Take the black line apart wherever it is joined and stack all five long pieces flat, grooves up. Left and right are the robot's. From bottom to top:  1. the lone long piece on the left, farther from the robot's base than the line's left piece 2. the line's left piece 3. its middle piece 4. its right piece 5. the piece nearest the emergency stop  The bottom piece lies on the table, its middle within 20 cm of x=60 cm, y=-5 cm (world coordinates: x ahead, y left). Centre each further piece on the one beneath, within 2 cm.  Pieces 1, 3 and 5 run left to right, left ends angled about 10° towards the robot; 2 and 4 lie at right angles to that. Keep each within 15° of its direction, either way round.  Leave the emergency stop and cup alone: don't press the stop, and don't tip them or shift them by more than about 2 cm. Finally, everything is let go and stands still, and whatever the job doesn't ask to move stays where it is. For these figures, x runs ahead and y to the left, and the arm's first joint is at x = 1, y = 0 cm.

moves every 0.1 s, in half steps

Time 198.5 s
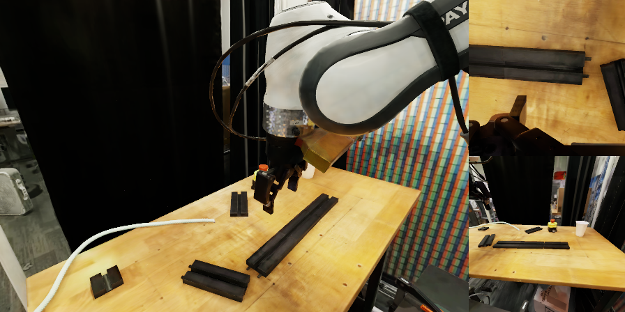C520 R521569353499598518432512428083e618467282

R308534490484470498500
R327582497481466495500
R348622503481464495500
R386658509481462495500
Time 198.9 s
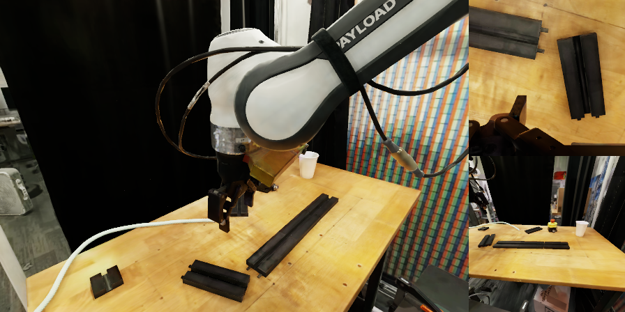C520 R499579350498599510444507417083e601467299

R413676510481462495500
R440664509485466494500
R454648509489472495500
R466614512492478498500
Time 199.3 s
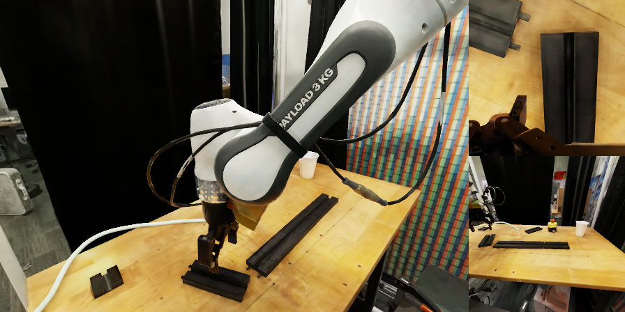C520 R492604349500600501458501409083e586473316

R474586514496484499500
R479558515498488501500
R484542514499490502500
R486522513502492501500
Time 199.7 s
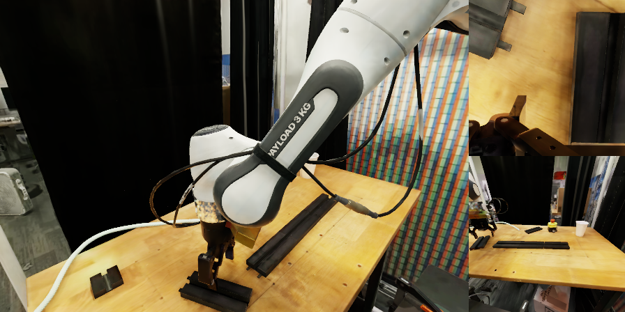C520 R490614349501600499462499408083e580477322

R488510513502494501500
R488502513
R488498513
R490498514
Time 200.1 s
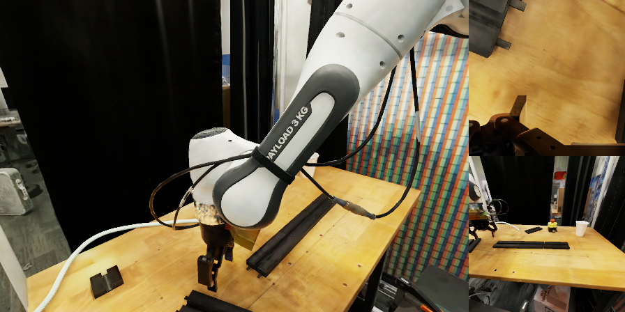C520 R490615350501600499462499407083e579478323

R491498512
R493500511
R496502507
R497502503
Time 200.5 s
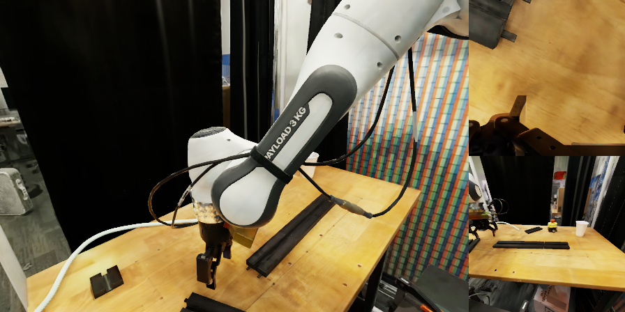C520 R489615351500600500464500407083e579478323

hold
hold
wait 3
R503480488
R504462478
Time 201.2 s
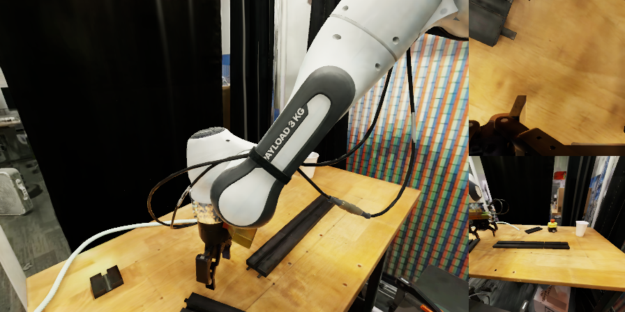C520 R488615351500600500464500407083e578478323

R507456436
R512452393500504500500
R520468371
R529484367501508498500
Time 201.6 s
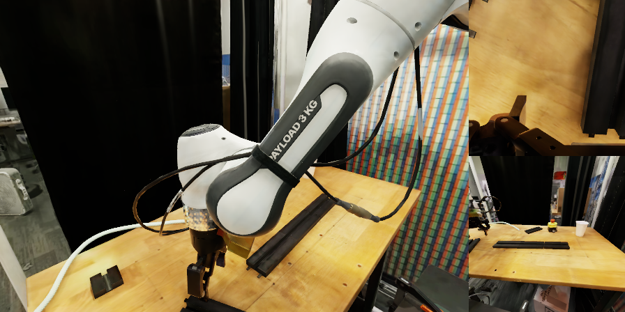C520 R486611339499600500466500406083e580476319

R534502397501510498500
R530514427501510498500
R525520459500510500500
R520524478499508502500
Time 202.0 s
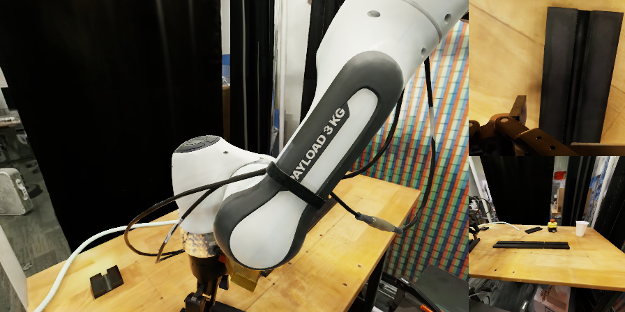C520 R488613327501600500466500406083e580475315

R515516490499508502500
R512512495499508502500
R509506496502508501500
R507504498502506501500
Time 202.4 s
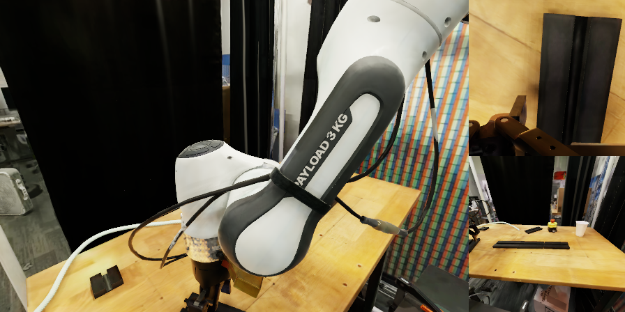C520 R489614327501600500465500406083e580475315

R507504498502506501500
R507504498500506500500
R507502498
R505502497
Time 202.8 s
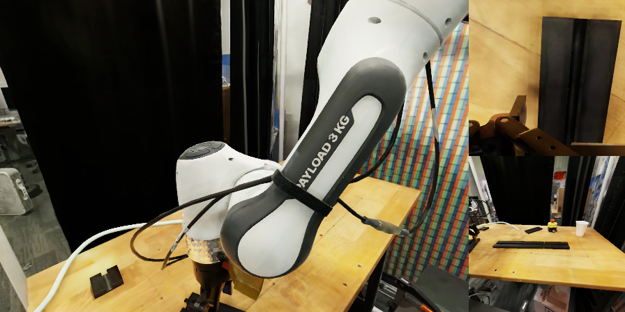C520 R490615326501600500463500407083e580475315

hold
hold
hold
hold
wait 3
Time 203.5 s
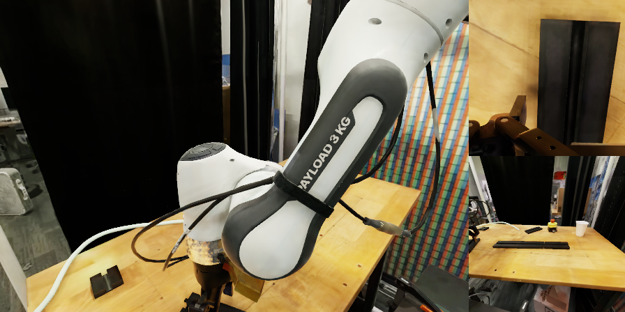C520 R490615326501600500462500407083e580475315

hold
hold
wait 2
R499506502
R497514503
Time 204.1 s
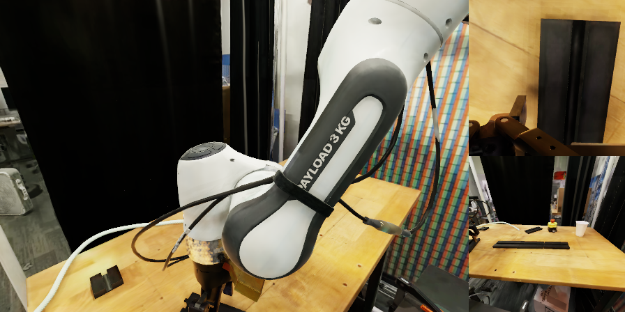C520 R490615326501600500463500407083e580475315

R497518503
R498522501
R498526501
R498530501
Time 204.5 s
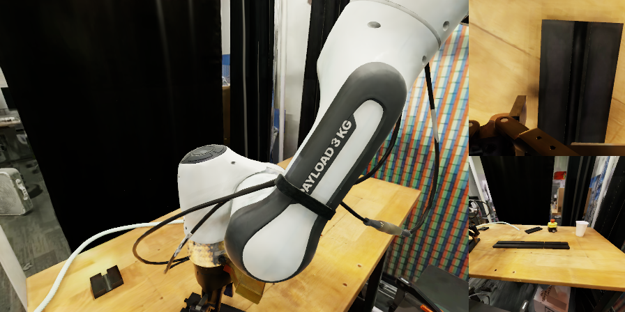C520 R490616326501600500463500407083e579476315

R495532503
R495532503
R498530501
R498528501
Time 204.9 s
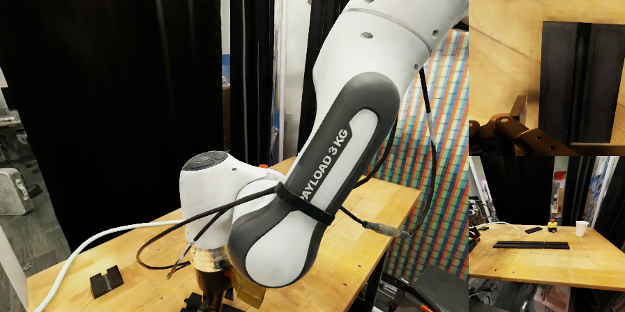C520 R490619326501600500463500407083e578476317

R498522501
R498518501
R496514501500502500460
R493510502500502500460
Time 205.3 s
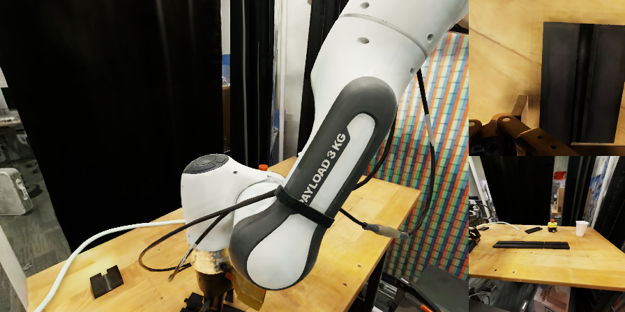C520 R491620327500600500463500407076e577477317

R494508500500502500460
R492506498500502500460
R492504498500500500460
R494504498500500500460
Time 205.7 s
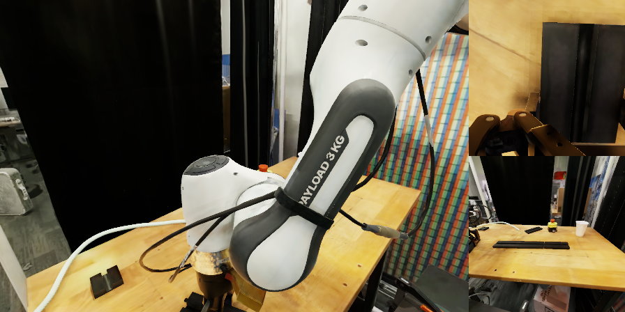C520 R491621327500600500462500407064e577477317

R494504498500500500460
R494504498
R494504498
R494504498
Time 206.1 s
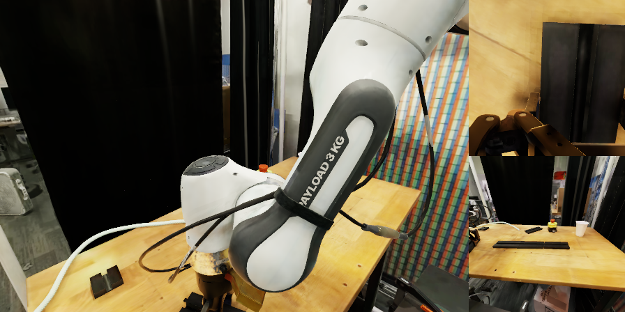C520 R490621327500600500462500407064e577477317

R496504499
R496504499
R496478499
R496454499
R510432540500486500490
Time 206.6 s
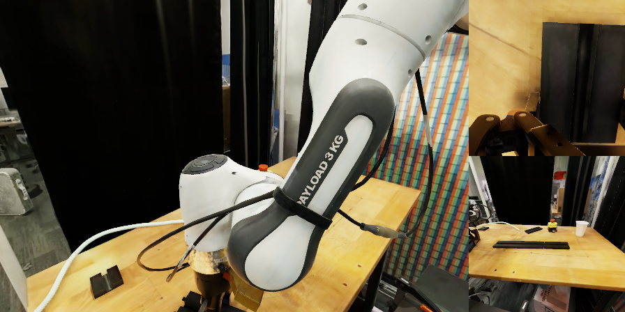C520 R489620327499600500462500407064e577477317

R527412578499470498490
R549422627499446498490
R562440657499430498490
R569464667499416498490
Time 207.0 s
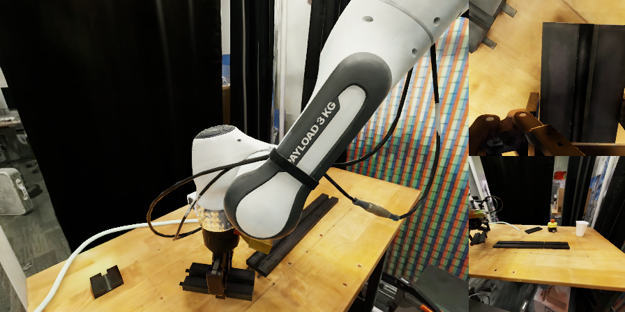C520 R493612346499600502486502401064e583474318

R570478665497408497490
R565484662497402497490
R559486660495400497490
R553490659495404497490
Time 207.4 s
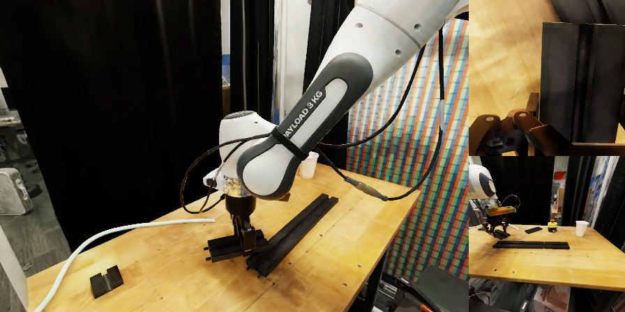C520 R503610372499600502532502405064e587475325

R549494660495410497490
R539510641497424497490
R532522620496438499490
R517536575496458499490
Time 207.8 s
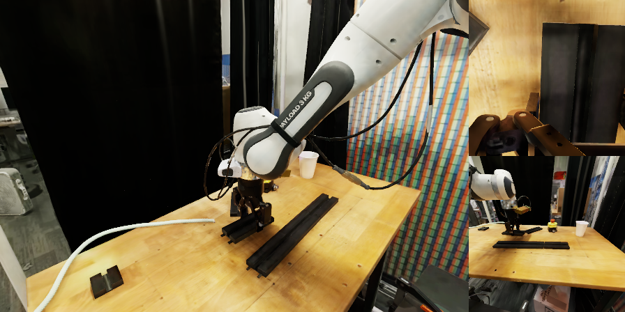C520 R511612393500600502562502421064e589479334

R506544541494470498490
R495536517496482499490
R492526508498486501490
R492510506499490502490
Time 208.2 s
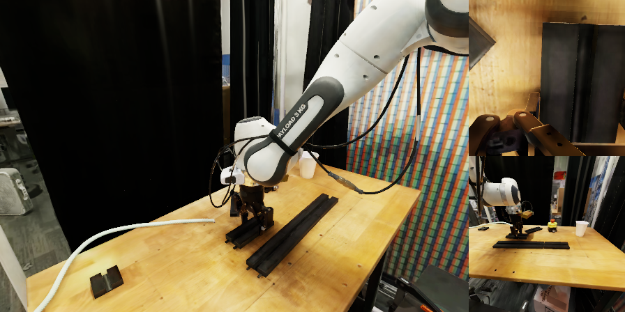C520 R512620396501600500567499426064e587483340

R494498507499492502490
R496490507501494502490
R496486509501494502490
R496490507501494502490
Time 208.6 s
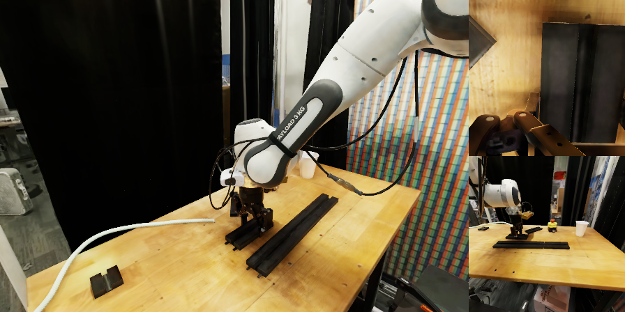C520 R511620396501600500568499427064e587484341

R496494507499494502490
R498498506
R499502504
R499506504
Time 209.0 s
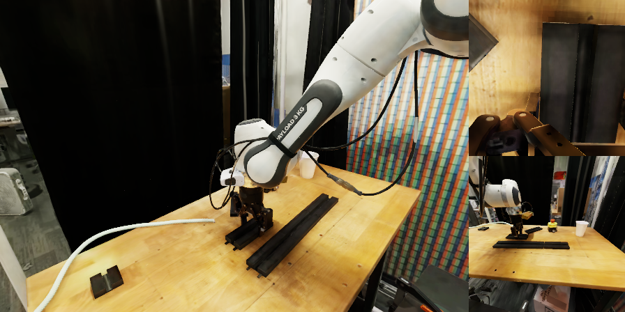C520 R511621396501600500568499427064e587484341

R497506503
R497504503
R497502503
R497502503
R497502503
hold
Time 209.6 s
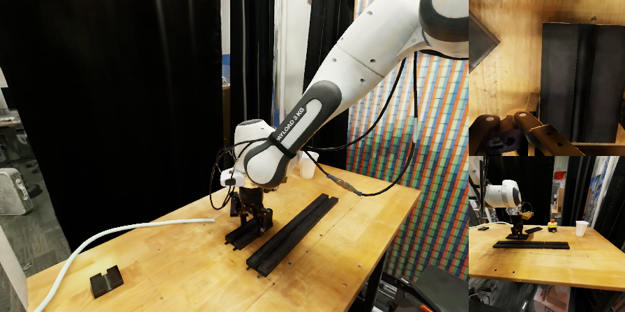C520 R511621397500600500569500428064e587484342

hold
hold
hold
hold
hold
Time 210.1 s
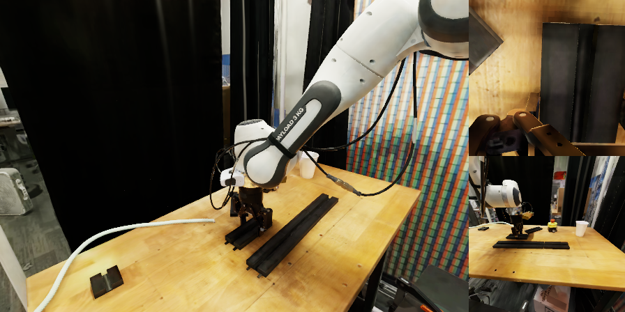C520 R511621397500600500570500428064e587484342

R501500498500500500520
R501498498500500500520
R501474498500500500520
R501448498500500500513
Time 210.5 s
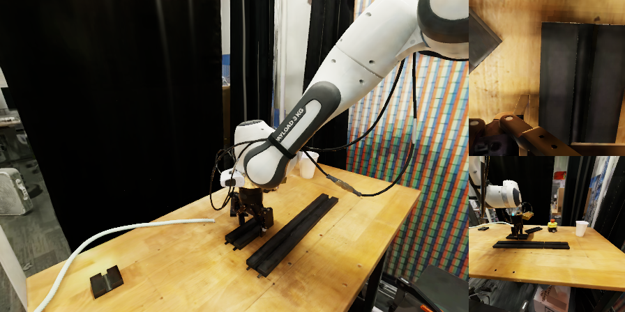C520 R511621397500600500570500429081e587484341

R525428459500498500505
R554414413
R580428378499496498500
R601450361501496496500
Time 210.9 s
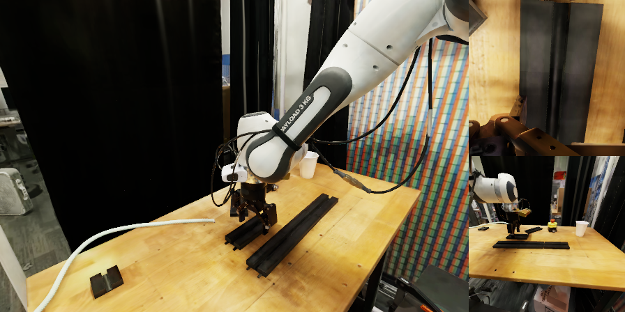C520 R513615389498600498571500430083e590479335

R598478381503496495500
R585500405
R564512436
R546516460
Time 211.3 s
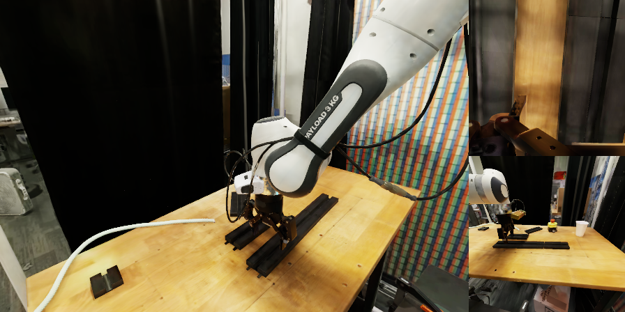C520 R522616376500600499574499432083e593473326

R530506479
R522496489
R518490494
R518488496
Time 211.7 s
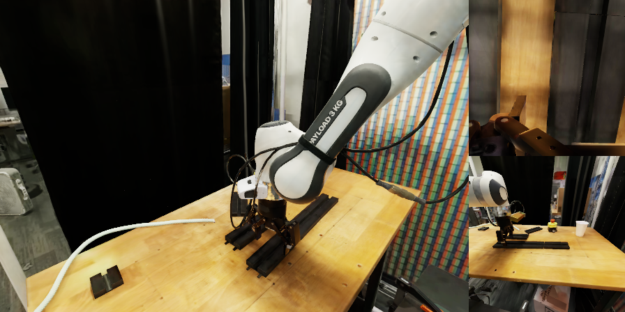C520 R523618374500600499574499432083e593473325

R518490496
R516488496
R512488495
R505490495
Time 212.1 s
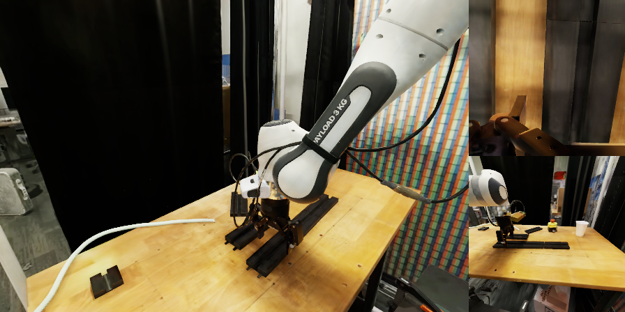C520 R525617374500600500573500432083e594472324

R501494496
hold
hold
hold
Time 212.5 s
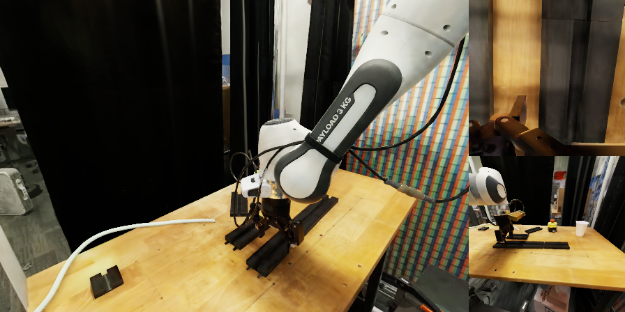C520 R525616374500600501572500431083e595472322

hold
hold
R498504499
R498504499
R498504499
R498504499
R498504499
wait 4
R497498503
R497498503
R497498503
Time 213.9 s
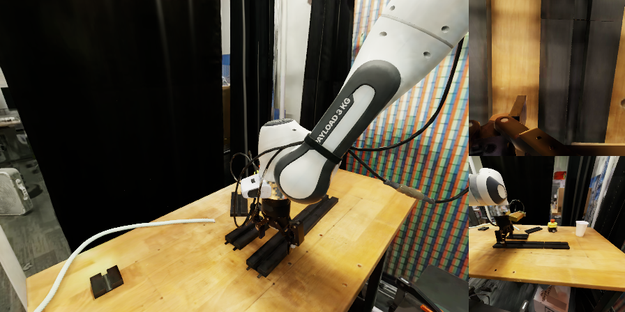C520 R525616374500600500572500431083e595472323

hold
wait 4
R500506500
R499512502
R499518502
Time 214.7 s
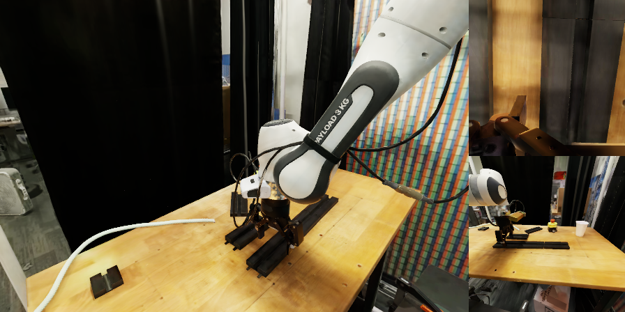C520 R525617373500600500572499431083e594472324

R499522504
R498522506
R498522506
R499520504
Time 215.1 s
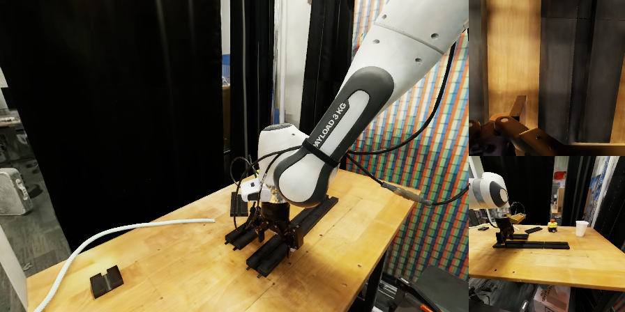C520 R525620373500600498572499431083e594473326

R501518502
R501512502
R499508504
R498502506504500501460
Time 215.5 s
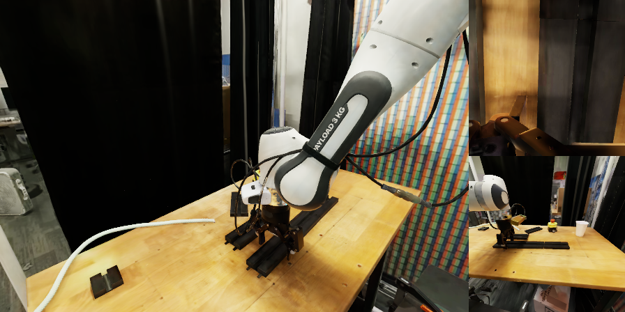C520 R525621373500600498572498431082e593474327

R497500505504500501460
R497498505504500501460
R497500505504500501460
R499500504504500499460
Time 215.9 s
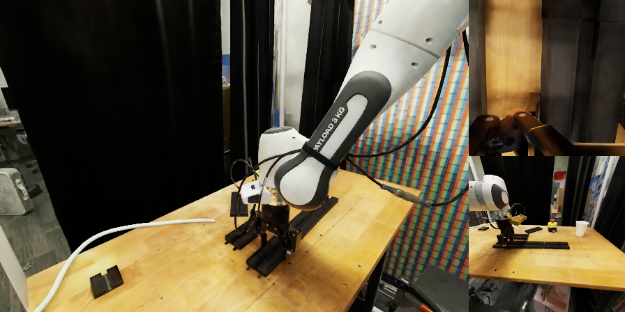C520 R525621373500600498572499431064e593474328

R499500504504500499460
R499500504504500499460
R499500504
hold
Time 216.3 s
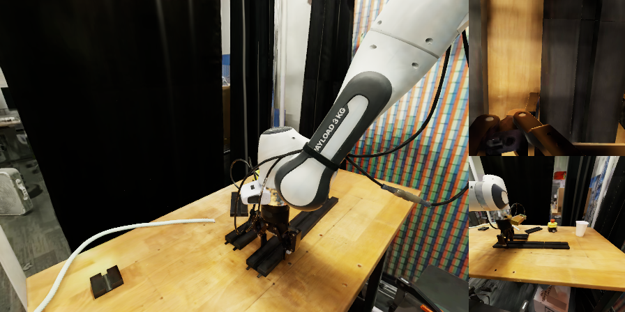C520 R525621374500600499572499431064e593474327

hold
hold
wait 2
R500484500
R500468500
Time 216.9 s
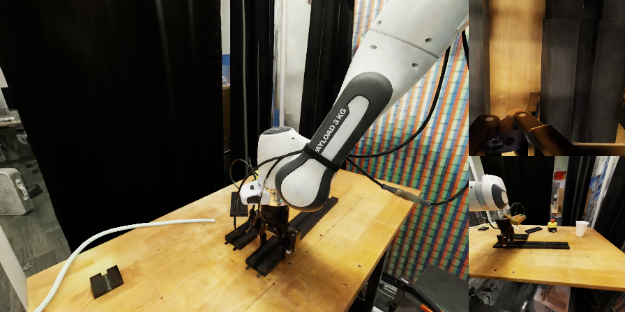C520 R524621374500600500572500431064e593474327

R497440503500520500490
R497414505500538500490
R490412514498566499490
R484420521499586498490
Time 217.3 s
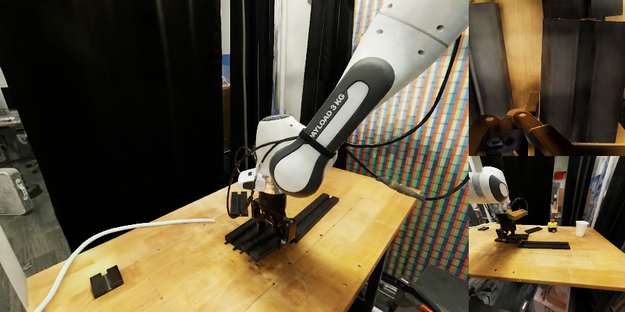C520 R523613378499600501556502417064e594472323

R477442523497598497490
R473462524496602499490
R470480527494604500490
R469490529494606500490
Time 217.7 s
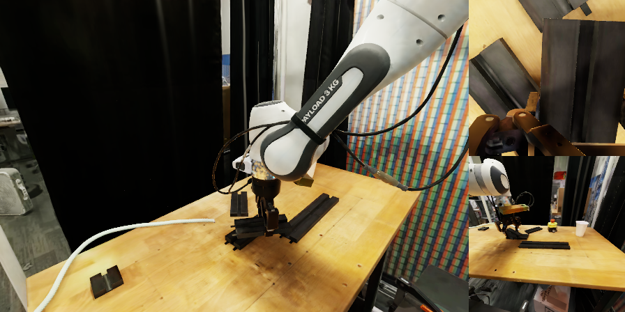C520 R519607383499600503507503400064e594472322

R465500532492606500490
R462506533492606500490
R459516539492606498490
R458524541492604498490
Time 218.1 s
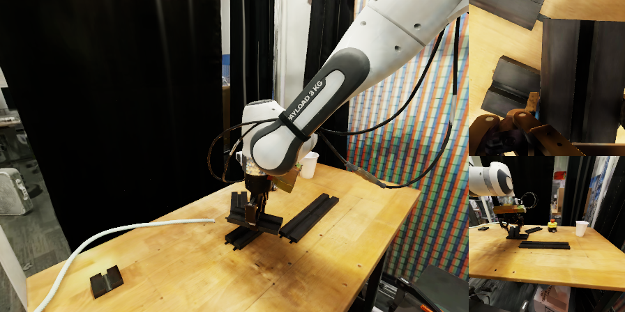C520 R514607389498600503454502411064e591475327

R467538531492582498490
R478548521493558496490
R487544509495532497490
R493536502497516497490
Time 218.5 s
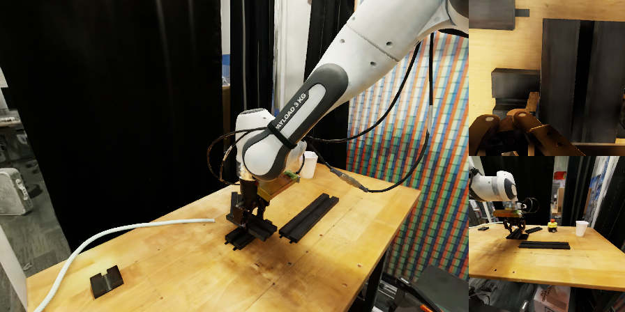C520 R511614393500600501429500429064e587479333

R494520500498506499490
R494508498
R494498498
R496496499
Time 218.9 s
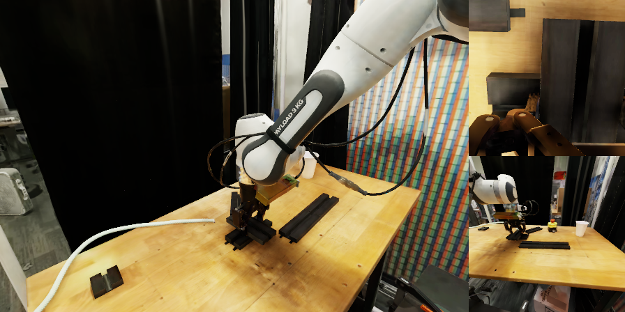C520 R511616393499600501428500431064e585480334

R496500499
R497504497
R497508497
R499510498
R498510499
R498510499
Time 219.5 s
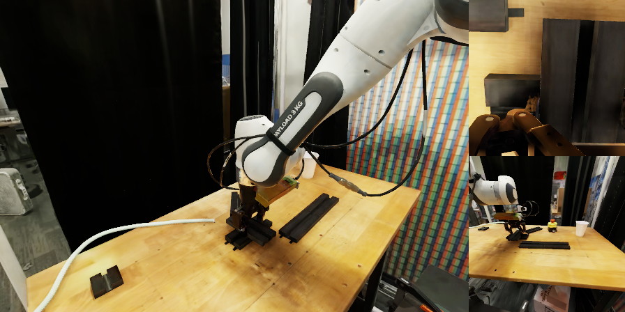C520 R511617393500600500428500431064e585480335

R498508499
R496506499
R496506499
R498506499
R498506499
R498506499
R498506499
R498506499
R499506498
R499506498
R499506498
R499504498
R501502498499500498519
R501502496499500498519
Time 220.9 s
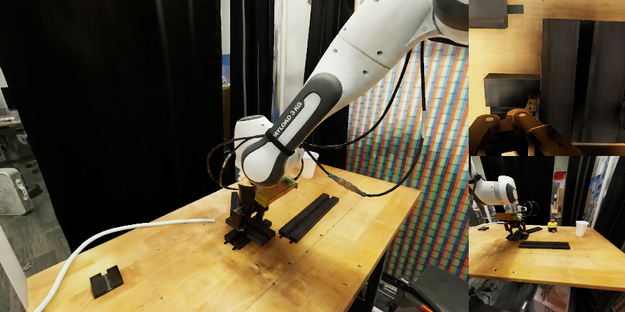C520 R510618393499600501428500431067e585481335

R501478496499500498519
R503452497499500498513
R532430502498530499505
R566416501498560499500
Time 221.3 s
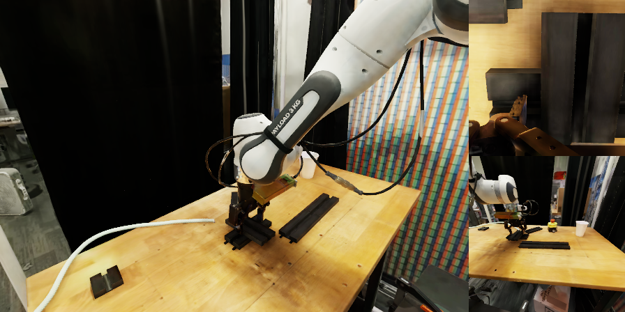C520 R510615394499600501424500436083e585480334

R595426500498586499500
R613444495496598499500
R618462486496604499500
R615474481496606499500
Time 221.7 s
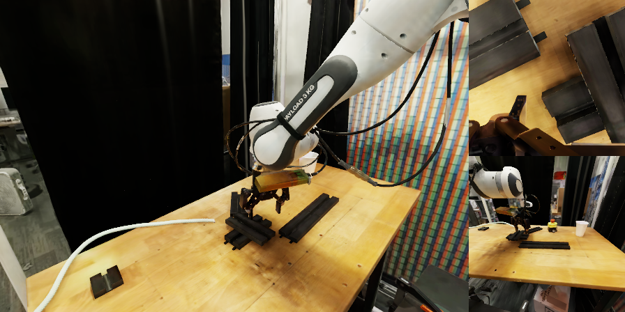C520 R523610398501600501402501478083e590476329

R608480481496608501500
R602482482497608503500
R601492485499608504500
R601502485499606504500
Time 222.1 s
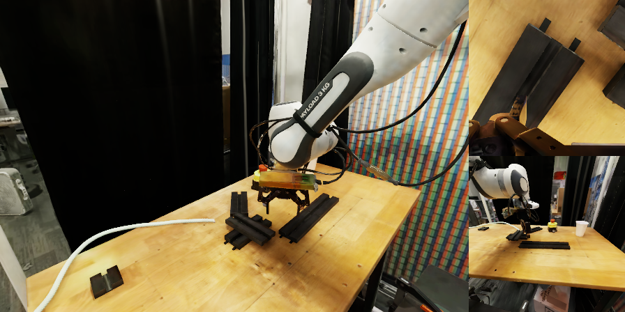C520 R537610399502600500405502532083e594473326

R585516483499590504500
R567526483499574504500
R542526480499554504500
R524524479499540504500
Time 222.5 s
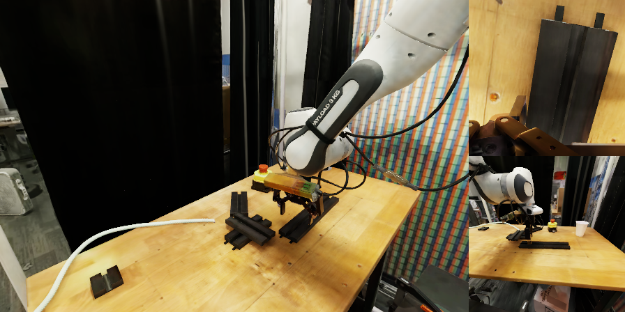C520 R546615399502600500422501563083e596473326

R513514483499524504500
R508506486499514504500
R506498487499508504500
R506494487499506504500
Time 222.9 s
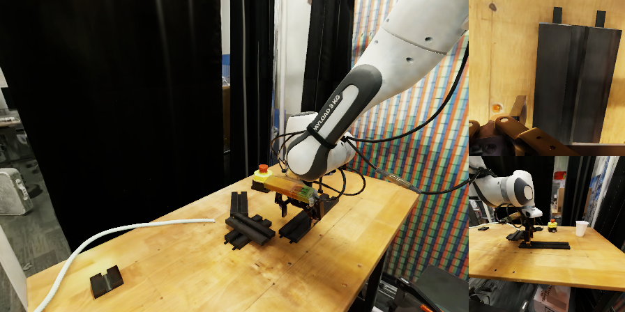C520 R547617399501600501427501568083e595473327

R506494487497504503500
R506494487
R506492487
R507492489
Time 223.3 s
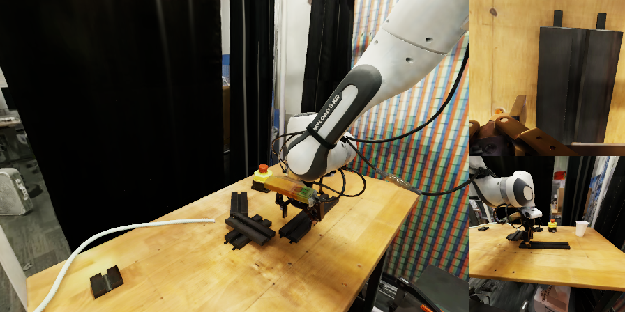C520 R547618398501600500428501570083e595473327

R506490493
R505490495
R503492497
R501496498
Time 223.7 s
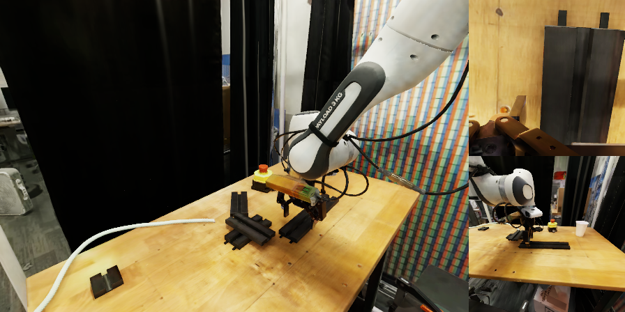C520 R548616398500600500428500570083e596473326

hold
hold
hold
hold
